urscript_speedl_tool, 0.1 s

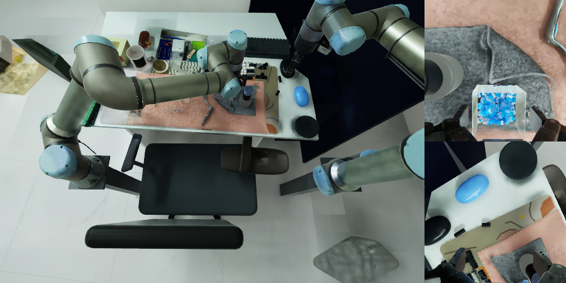R 341 713 582, -1 100 0, -52 0 -86, 87. L 97 905 611, 0 100 0, -99 0 15, 80. Camera 957, 0 94 33, 100 0 0

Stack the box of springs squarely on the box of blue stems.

speedl(in_tool([0.000, 0.000, 0.000, 0.00, 0.00, 0.00]), a=5) # right
rq_move(0) # right
speedl(in_tool([0.001, 0.001, -0.053, -0.03, 0.02, 0.00]), a=5) # left
rq_move(0) # left
